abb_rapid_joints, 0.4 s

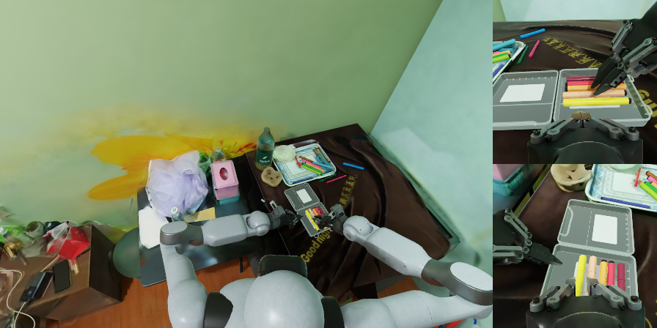R joints 40 15 -97 113 82 -26 1, 495 -253 40, 54 32 -78, 57 -82 7, 17. L joints 2 -65 59 -92 -63 20 -7, 504 -200 24, 37 -78 -51, -90 -43 -1, 1. Camera -85 65 1187, 62 2 -78, 3 -100 0
T_ROB_R: MoveAbsJ [40.4,14.9,-97.4,112.7,82.2,-25.5,1.5], vmax, fine, tool0;
T_ROB_R: g_MoveTo 17.5;
T_ROB_L: MoveAbsJ [1.7,-64.6,59.4,-91.7,-62.8,19.5,-6.9], vmax, fine, tool0;
T_ROB_L: g_MoveTo 1.2;

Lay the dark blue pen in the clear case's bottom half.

T_ROB_R: MoveAbsJ [45.0,30.8,-98.3,92.6,61.7,-22.5,-25.9], vmax, fine, tool0;
T_ROB_R: g_MoveTo 16.5;
T_ROB_L: MoveAbsJ [1.8,-64.5,59.6,-91.7,-62.9,19.8,-6.8], vmax, fine, tool0;
T_ROB_L: g_MoveTo 1.9;
